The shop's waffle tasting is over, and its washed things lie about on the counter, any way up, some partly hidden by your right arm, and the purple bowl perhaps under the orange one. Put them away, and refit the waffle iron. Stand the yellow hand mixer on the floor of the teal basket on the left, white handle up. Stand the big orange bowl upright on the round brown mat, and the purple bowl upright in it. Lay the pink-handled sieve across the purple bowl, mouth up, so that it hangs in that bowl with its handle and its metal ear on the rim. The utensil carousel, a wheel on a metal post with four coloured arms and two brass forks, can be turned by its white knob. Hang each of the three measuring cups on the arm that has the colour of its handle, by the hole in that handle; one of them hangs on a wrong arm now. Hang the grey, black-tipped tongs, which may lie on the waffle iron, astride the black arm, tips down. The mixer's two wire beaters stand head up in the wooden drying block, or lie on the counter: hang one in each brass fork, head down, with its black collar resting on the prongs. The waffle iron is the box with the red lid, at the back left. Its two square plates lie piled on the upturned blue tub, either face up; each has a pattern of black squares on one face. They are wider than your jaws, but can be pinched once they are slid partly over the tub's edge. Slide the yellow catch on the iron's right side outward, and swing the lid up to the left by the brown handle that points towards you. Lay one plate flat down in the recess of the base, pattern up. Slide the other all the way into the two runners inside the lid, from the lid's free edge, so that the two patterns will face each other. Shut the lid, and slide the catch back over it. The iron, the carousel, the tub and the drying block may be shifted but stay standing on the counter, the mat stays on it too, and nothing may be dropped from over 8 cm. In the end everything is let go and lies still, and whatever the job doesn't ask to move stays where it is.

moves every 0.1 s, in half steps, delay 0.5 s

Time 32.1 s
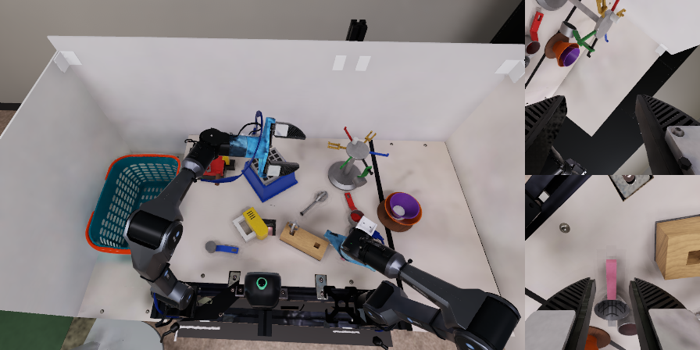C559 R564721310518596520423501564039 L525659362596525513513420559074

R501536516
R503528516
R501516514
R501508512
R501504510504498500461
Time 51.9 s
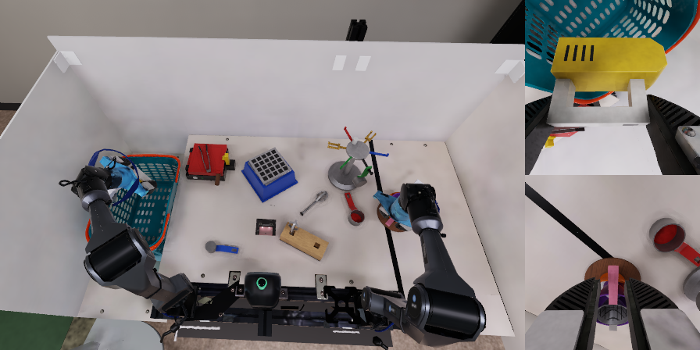C559 R600706332520597516432502573028 L396698367504580560422465552086

L506624498497492480490
L512648495497500488490
L514656495497504492490
L514652497498504494490
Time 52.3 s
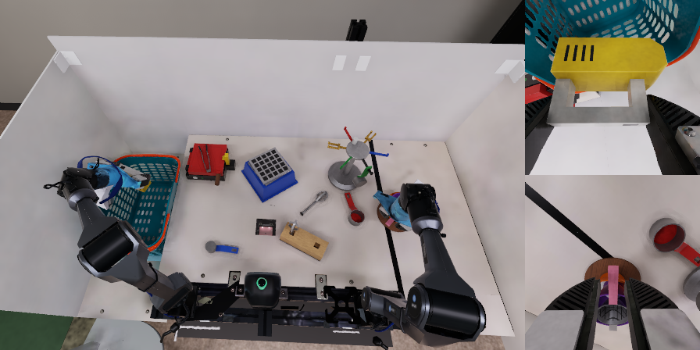C559 R600706332520597516432502573028 L390698369509578563406485532086

L514648497498504494490
L514626497500504494490
L518606495500504494490
L518564495500504494490
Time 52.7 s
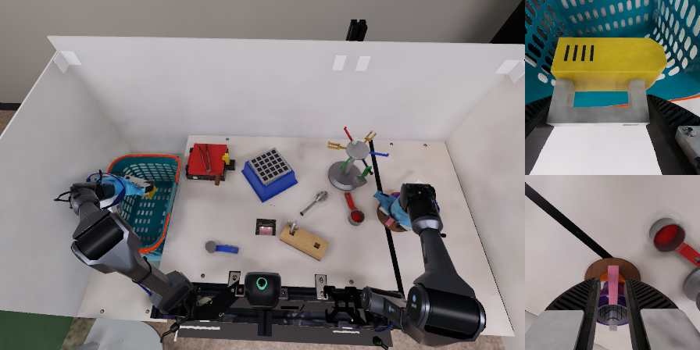C559 R600706332520597516432502573028 L388717369512577563403494525086

L520530497500504494490
L522508497502504492490
L524504498503504490490
L526504498501504490490
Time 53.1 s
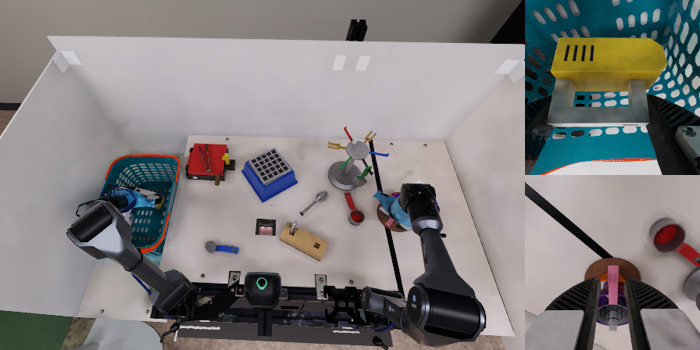C559 R600706332520597516432502573028 L387742369511578562403494525086

L526504496501504490490
L524504496501504490490
L520504497500504494490
L512502499
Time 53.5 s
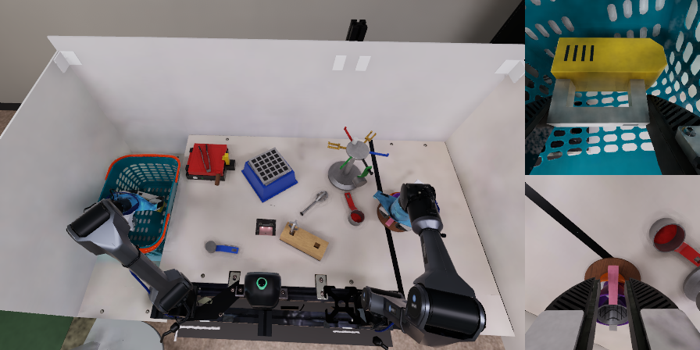C559 R600706332520597516432502573028 L386745369510578562403492525086

L504500500
hold
hold
L502516502
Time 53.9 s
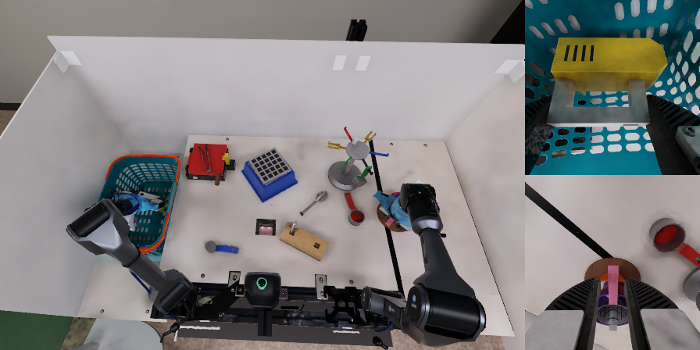C559 R600706332520597516432502573028 L389746369513577562403495526086

L502534502500502500490
L502536502
L500532500
L496522502
L494518502
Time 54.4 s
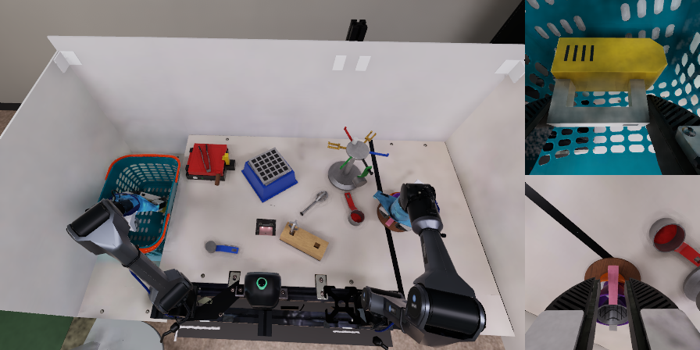C559 R600706332520597516432502573028 L389746369514577562404496526086

L494512500
L494506500
L494502500
L494502500
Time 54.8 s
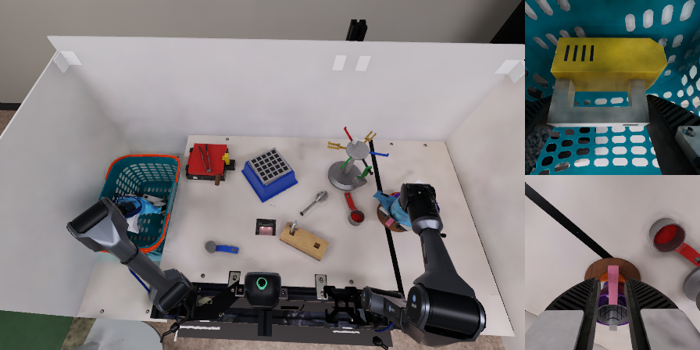C559 R600706332520597516432502573028 L390751369515577562404497527086

L494502500
L494502500
hold
hold
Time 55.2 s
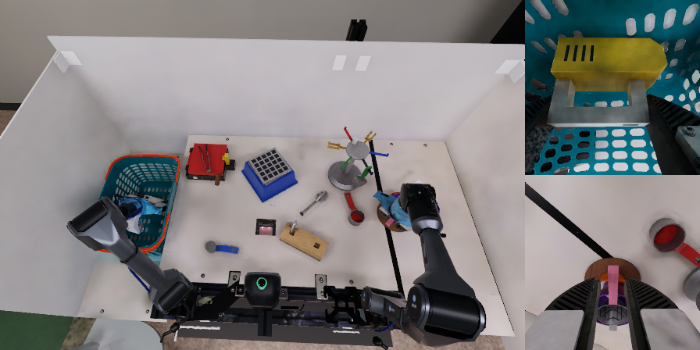C559 R600706332520597516432502573028 L390753369515577562404497527086

hold
hold
R485488513502484506500 L500500502500500500514
R470476526503468510500 L500500500500500500510
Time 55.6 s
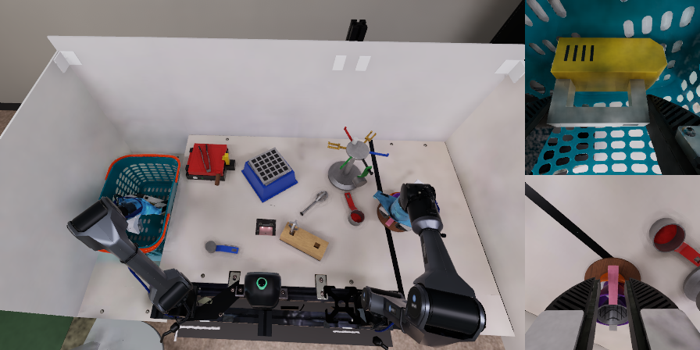C559 R600706332520597516432502573028 L390753369514577562404496527086

R456478537507452514506 L500500500500500500508
R451486539509446515506
R453498541511442513510 L495480482
R455502549515442513507 L490458463
R460502558521444509511 L494422464
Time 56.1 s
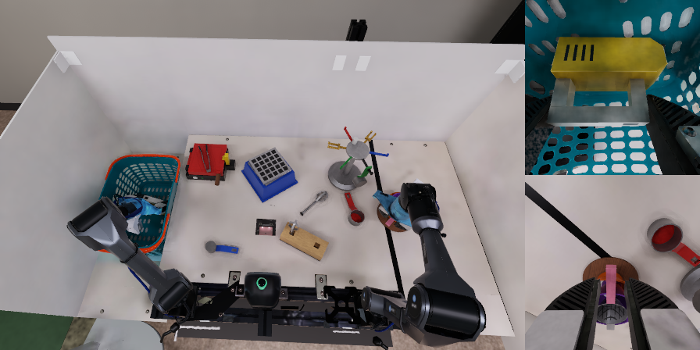C559 R598704334517597519427499568028 L389753369514577562404496526094

R462502562526446508508 L500400468
R468502562530448504513 L509380487
R470506560530448500509 L514368501
R478508559530452496513 L513360509
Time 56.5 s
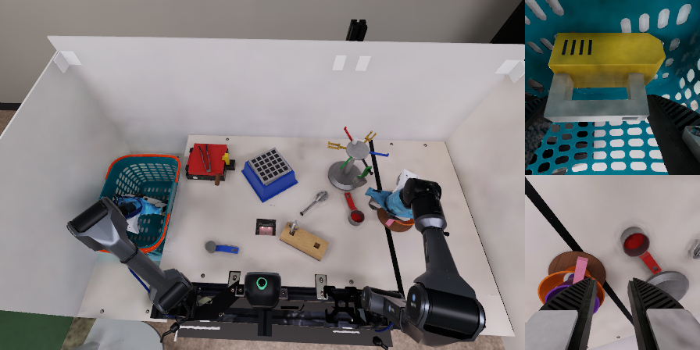C559 R590702338503597526412491546038 L389751368514577563404495527095

R484508559532454494509 L515358513
R494508558535458488509 L531380520495512510500
R502510558535462486505 L542402527497522520500
R511522551531470482500 L554444533498534532500
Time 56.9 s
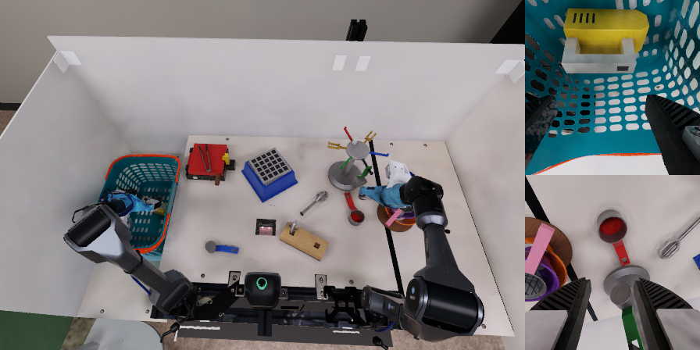C559 R583701349488590541402482511054 L388731366513576564404495526095

R519534545529476480500 L558476536500540538500
R516530527519486487500 L560494538503542540500
R511522513508494493500 L555496542505544544500
R506512502 L553492541509544547500
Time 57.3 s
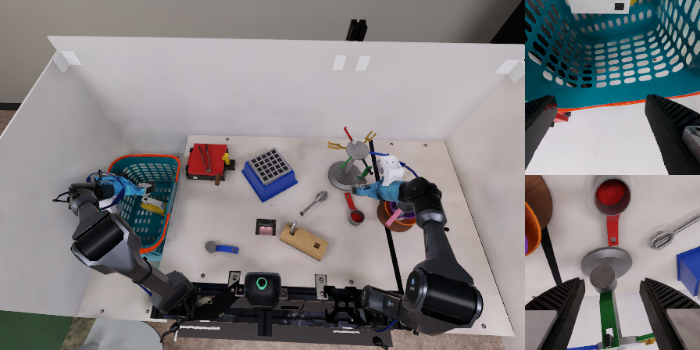C559 R581701356481583552402486486066 L390710370513576563405492529095

R504512498 L555490542511544547500
R502512496 L557486542513546547500
R502512496 L560484540515546547500
R502510498 L564482538515546545500
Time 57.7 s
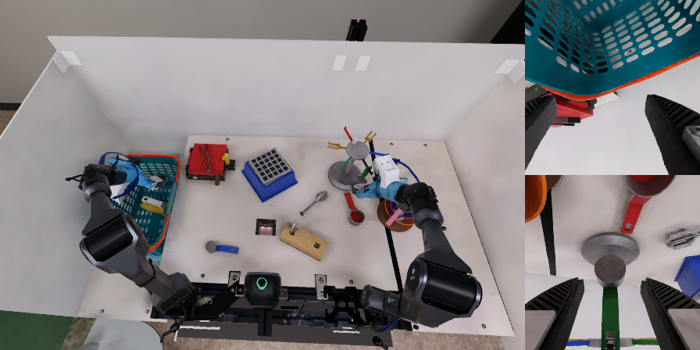C559 R582704363480576562404498471067 L401706376515578560417477551095

R502506498 L566478538517544545500
L570476534519544545500
L572472535521546543500
L576472531523546544500
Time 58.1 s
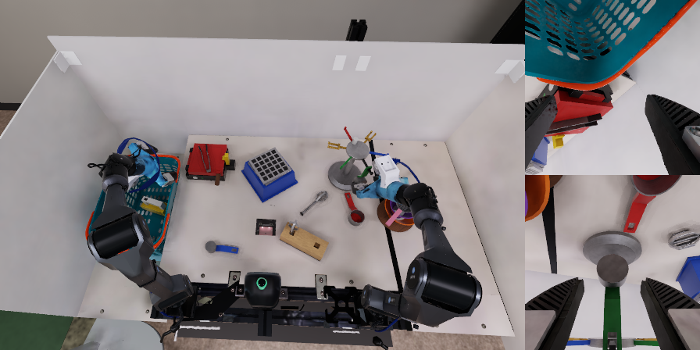C559 R582704363480576562404499471067 L413705383513578561441457568095

L578472529523546544500
L582468527525544542500
L585466523525544542500
L589462520528544540500
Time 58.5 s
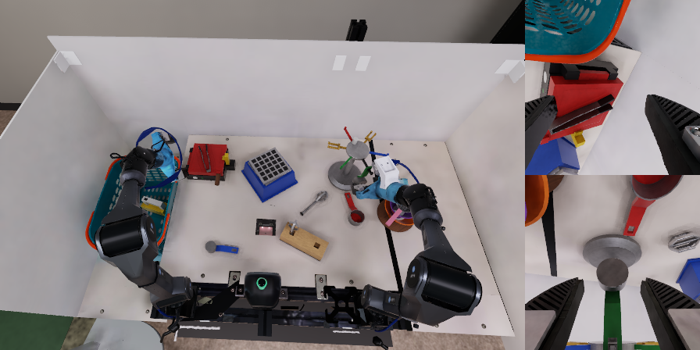C559 R583706363480576562404499471067 L426702389513575564471441575095

L593460516530546540500
L595456512534546538500
L600454508534544538500
L602454502536544536500
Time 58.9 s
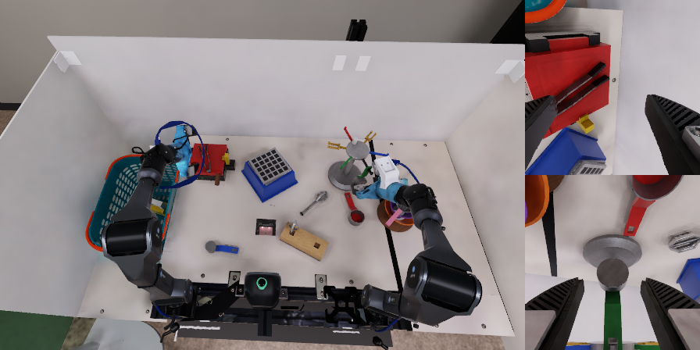C559 R583706363480576562404499471067 L440698393517571569505430571095

L604452499536544534500
L607450493538544534500
L609450489540544533500
L609452485542542533500
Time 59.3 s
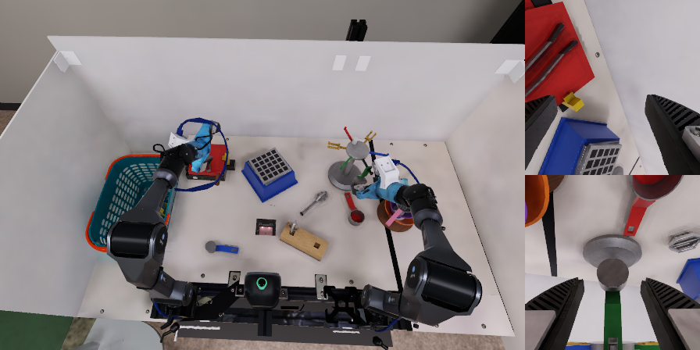C559 R583706363480576562404499471067 L457693395523564573536424555095

L607456483542542533500
L607464483542542531500
L607472481544542531500
L609484481544540531500
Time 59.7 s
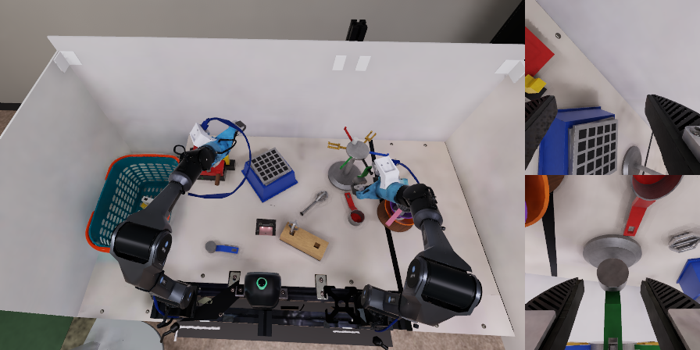C559 R583706363480576562404499471067 L476687394533556576560426529095

L609498481542538529500
L610512477542540527500
L610520475544542529500
L614530467543544525500
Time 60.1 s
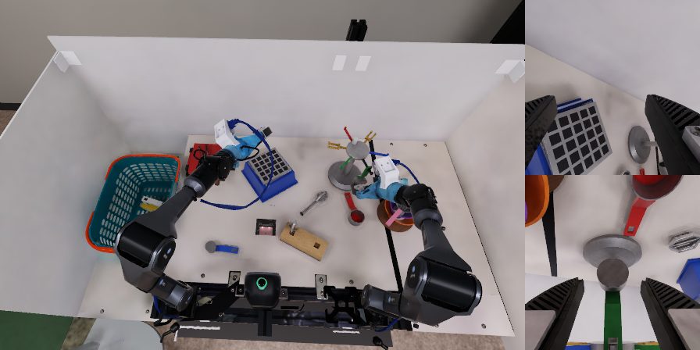C559 R583706363480576562404499471067 L494681391544546577575434496095

L619536461545544525500
L617548453543544523500
L616554447545544523500
L612560435545546521500
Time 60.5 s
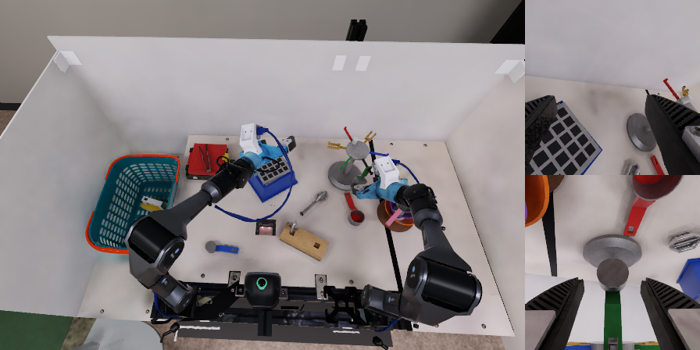C559 R583706363480576562404499471067 L512681387554538575581452466095

L611562425545548519500
L593554424537544512500
L579544429532538508500
L547522453520526503500
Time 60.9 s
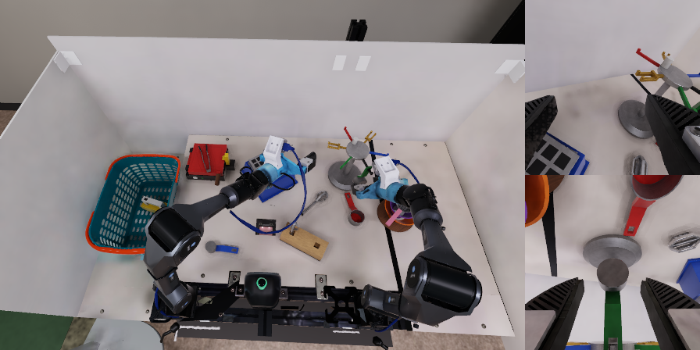C559 R583706363480576562404499471067 L530689382566531568575473440095

L526506474512514501500
L511498487506508498500
L507496490504504496500
L507496490504504496500
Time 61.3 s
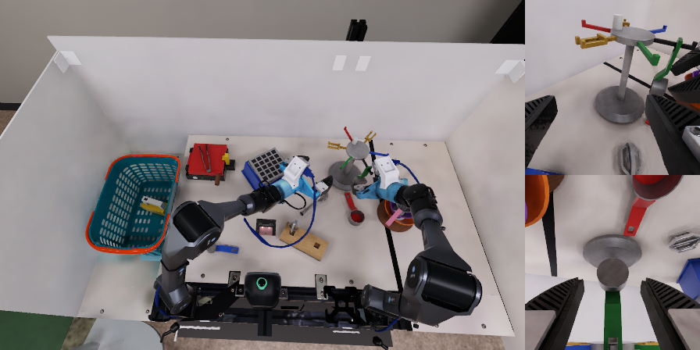C559 R583706363480576562404499471067 L546700372579526556559495420095

L507498490504504496500
L504500492
L502502494
L502502496
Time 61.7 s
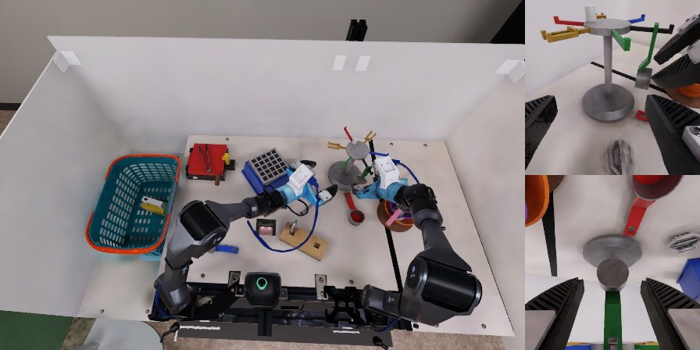C559 R583706363480576562404499471067 L550702368582525552553500415095

hold
hold
hold
hold
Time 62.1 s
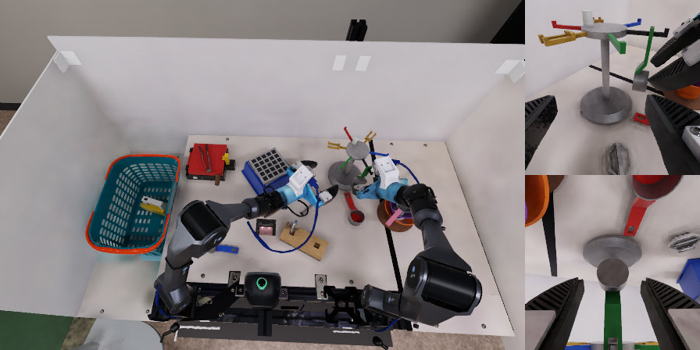C559 R583706363480576562404499471067 L551702368583523551552501415095

R495516514
R492530526
R490538531
R488538531500496500500
R489528523
R491520519
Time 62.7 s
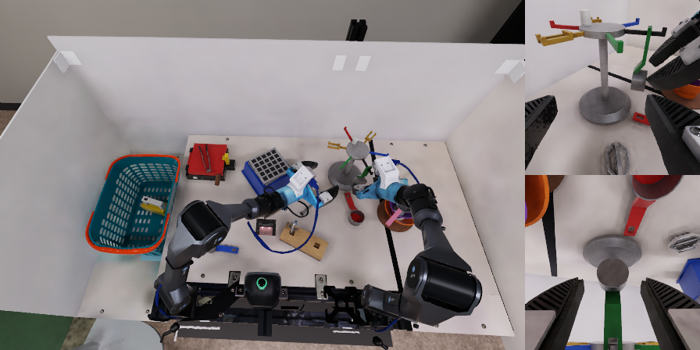C559 R583706363480576562404499471067 L551702367583522551552501415095

R493508514
R496502508
R496498506502498498460
R496498506502498498460
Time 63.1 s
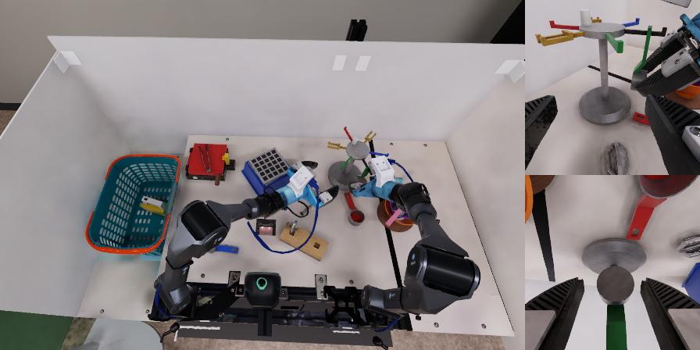C559 R582712367480576562404498472067 L551702367583522551552501415095

R496498506502498500460
R496498504502498500460
R496498504500498500460
R498498502500500500460
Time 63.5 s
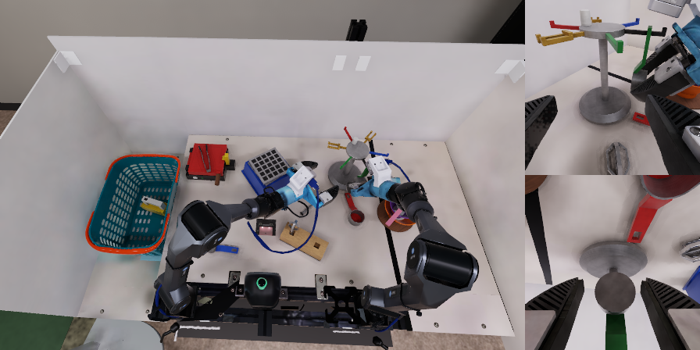C559 R582714368480576561404498471060 L551702367583522551552501415095

hold
hold
hold
hold
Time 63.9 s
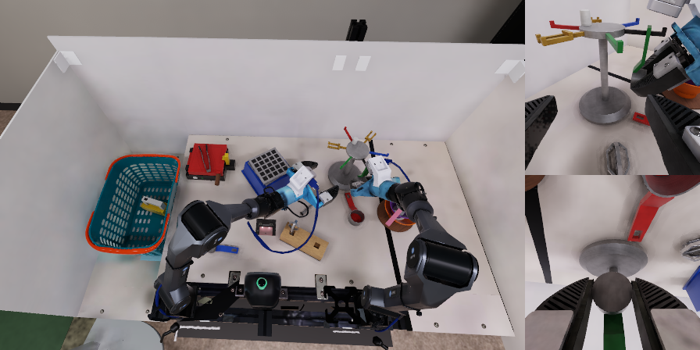C559 R581714369480576562404498471042 L551702367583522551552501415095

R500494500
R500490500
R500486500
R500482500
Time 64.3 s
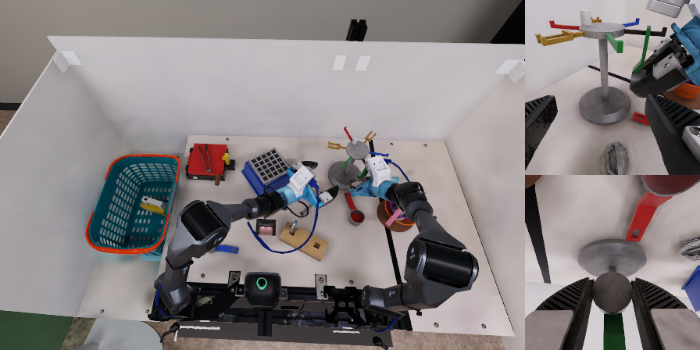C559 R581714369479576562404498471042 L551702367583522551552501415095

R498482500
R496484500
R496488500
R496490500
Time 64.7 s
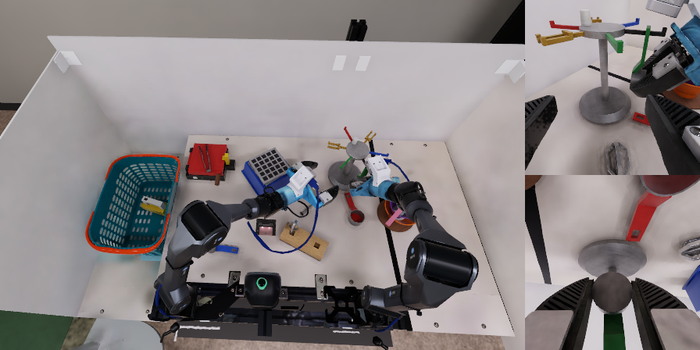C559 R581714369480576561404498471042 L551702367583522551552501415095

R496490500
R496490500
R498494500
hold
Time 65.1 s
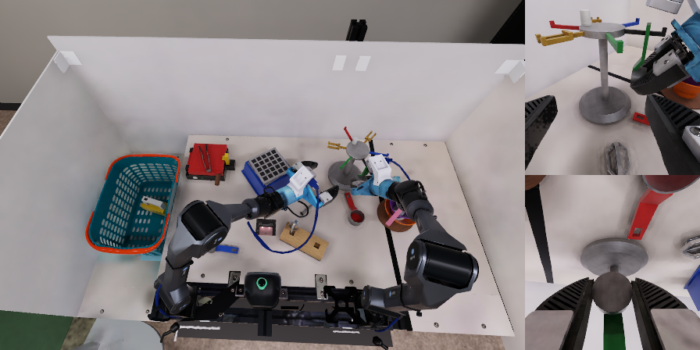C559 R582713369481577561404498472042 L551702367583522551552501415095

hold
hold
R502500492
R507500486
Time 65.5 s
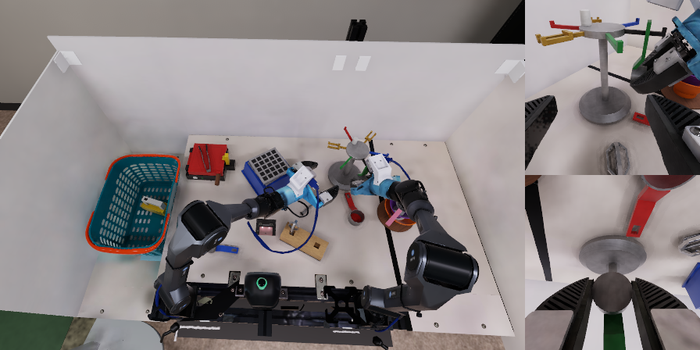C559 R581711369480576562404498471042 L551702367583522551552501415095

R505502478
R508502474
R510502475
R510502475
R508502474
R508502474
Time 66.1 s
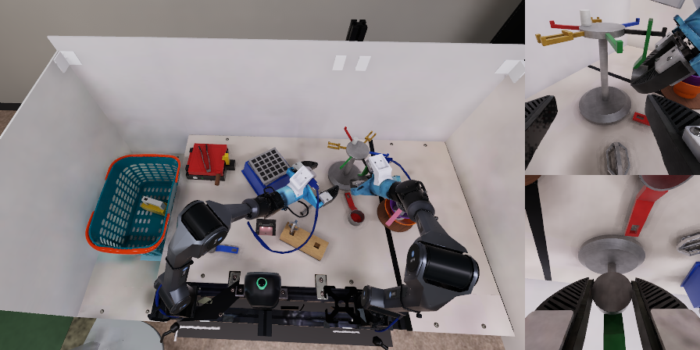C559 R581711368479576562404498471042 L551702367583522551552501415095

R505500482
R505500484
R505500482
R505500480
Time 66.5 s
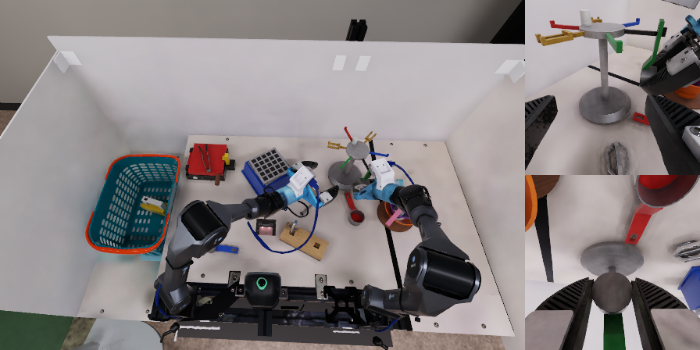C559 R583711364480576561405499470042 L551702367583522551552501415095

R503506478
R504510476
R501512482
R499510486
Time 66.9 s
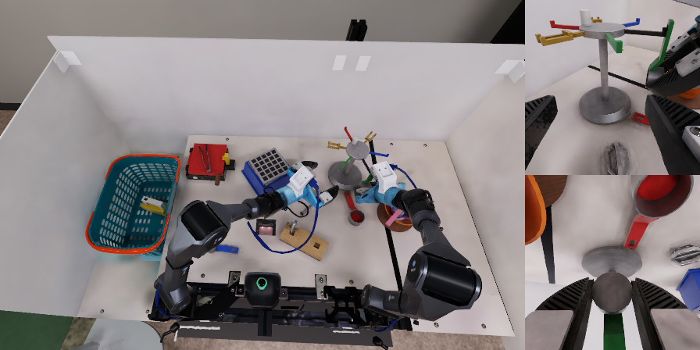C559 R583711362480576562405499470042 L551702367583522551552501415095

R497510490
R499510492
R499510492
R498510494
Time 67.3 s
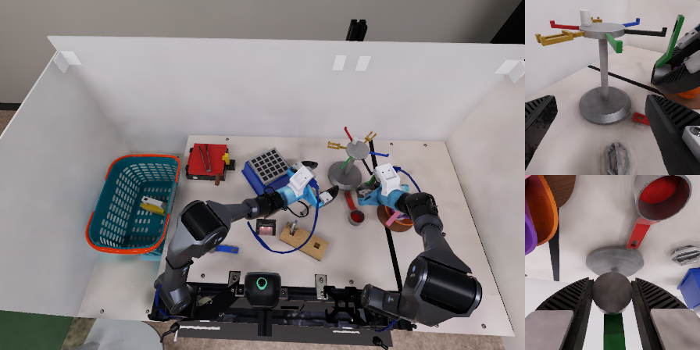C559 R585710360481575563404500471042 L551702367583522551552501415095

R498508494
R498506496
R498504498
hold
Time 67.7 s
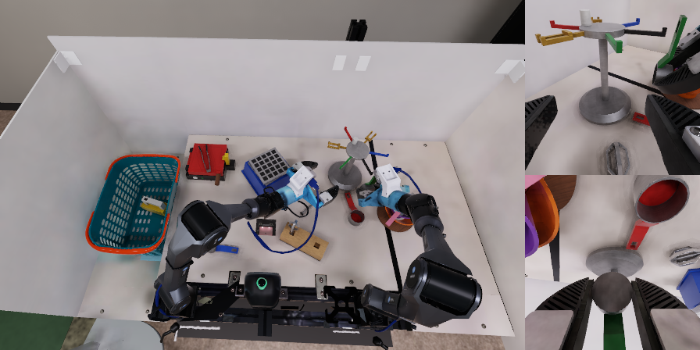C559 R585710359481575563404500471042 L551702367583522551552501415095

hold
hold
R471490486494498508490 L479480513502502498500
R442480472489496513490 L458460527504506494500
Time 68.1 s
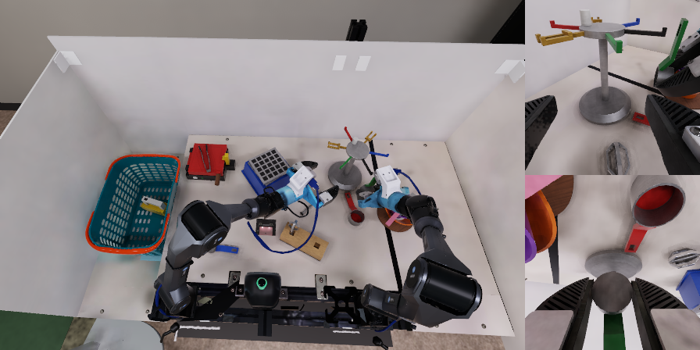C559 R585711358480576562404499471042 L551702367583522551552501415095

R417472447479496521490 L430440534506510492500
R406468428471494520490 L409422538507512490500
R419474413461500514490 L400426528504514494500
R436478406455506507490 L399438514502516498500
R464486406454516495490 L394462499498516506500
R488490409457524487490 L390478491493516510500
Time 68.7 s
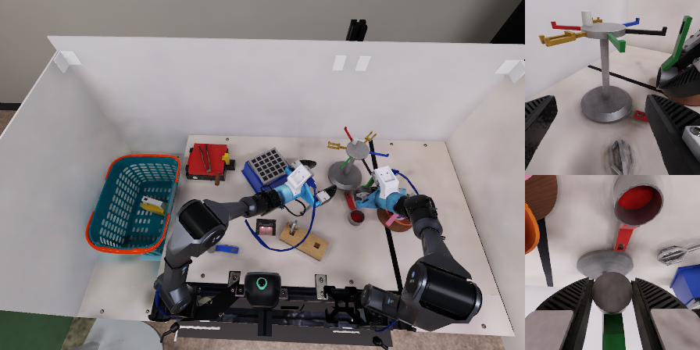C559 R579709355476577560405493471042 L548700369584522549550502413095

R515492425463532476490 L401492486491512513500
R532492440468536468490 L413500482491510513500
R546490469479538459490 L445500486493506510500
R555486493487538453490 L475498490
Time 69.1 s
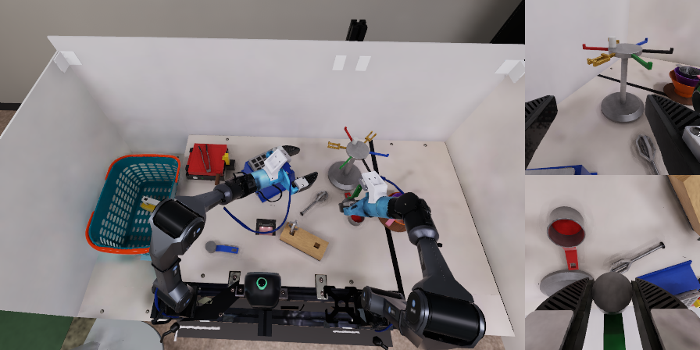C559 R565705341467585541406477473042 L532690374588519543543503410095

R552484531503536450490 L490494495
R544484561511534449490 L494492500
R525482588525534453490 L494490502
R508480603533536458490 L494490502
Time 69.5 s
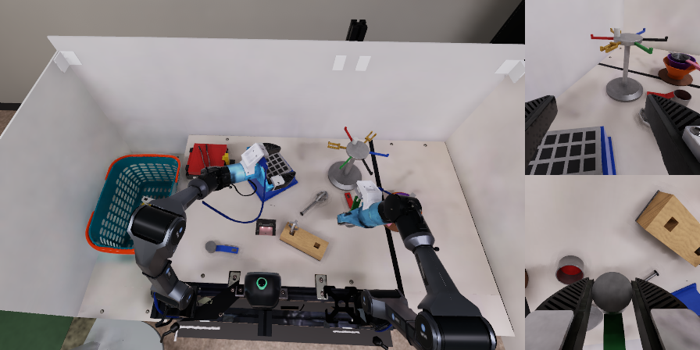C559 R565705328483596523401485492042 L516689373589526536537502407095

R489486610540540470490 L494492502
R477490611545542481490 L496496502
R467500606549542493490
R459506604548542501490
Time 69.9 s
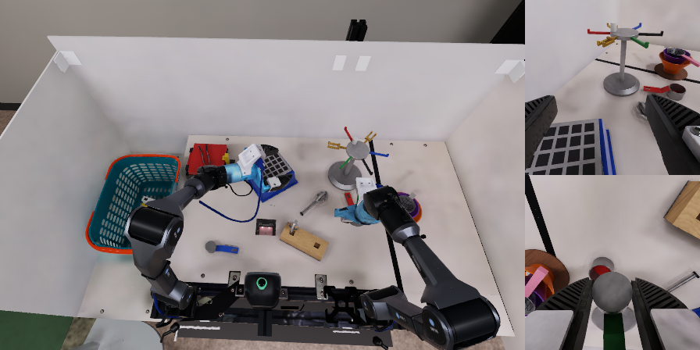C559 R571705331513597521401511511042 L515689372590528534535502406095

R458510594546538507490
R457512583544536509490
R457514575539530511490
R458516569537528510490
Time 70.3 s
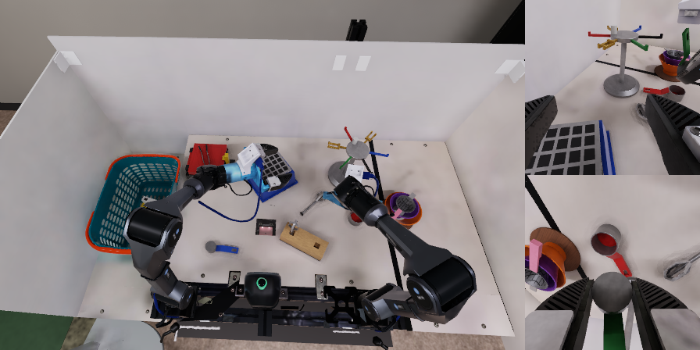C559 R570705346535588531410524536042 L514688372590527535536502407095

R470510562531520510490
R480502557526514508490
R489494543518504503490
R494490532512500501490
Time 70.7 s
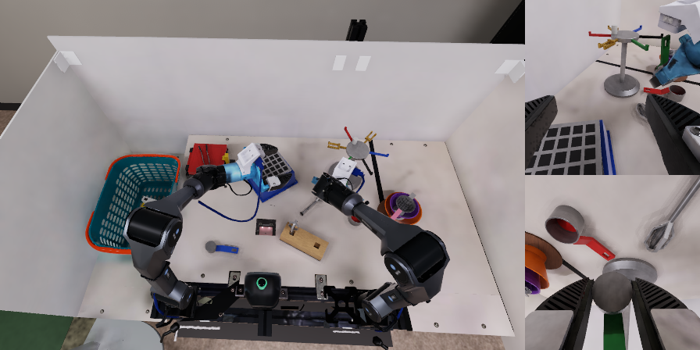C559 R564709359541582540420511559042 L514688372590527535536502407095

R497488522508498499490
R497488520506498498490
R499488520506498498490
R499490518506498498490
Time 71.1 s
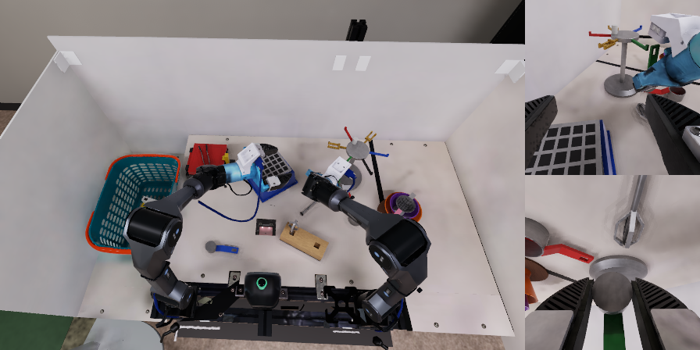C559 R560713366543578545429499570042 L514688372590527535536502407095

R499492514506498498490
R499494510
R498498506
hold
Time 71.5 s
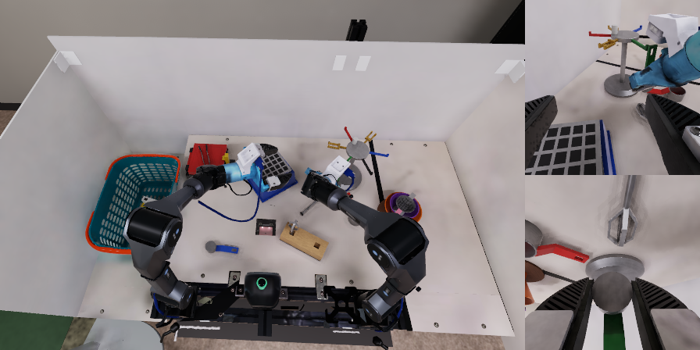C559 R559713367543578546429497570042 L514688372590527535536502407095

hold
hold
hold
R502498498
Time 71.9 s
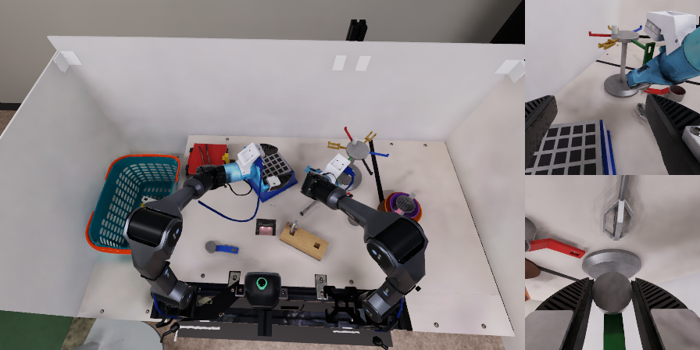C559 R559711369543576548428497570042 L514688372590527535536502407095

R502498498
R502498498
R502498498
R504498498
R502498498
R502498498
R502498496
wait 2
R502502498
R502502498
hold
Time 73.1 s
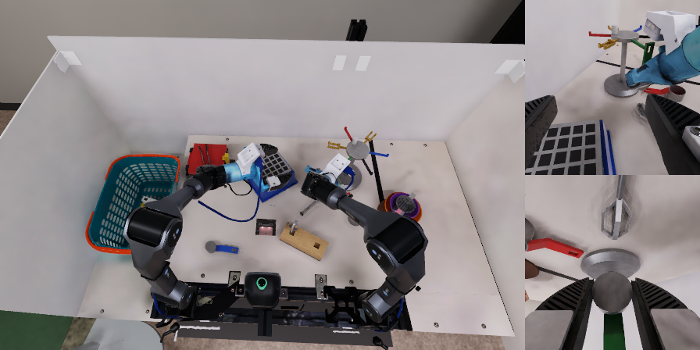C559 R559711369543576549428496570042 L514688372590527535536502407095

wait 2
R504500500
R508500502
R508500504
R504500504
R502500504
R500502506
R500502506
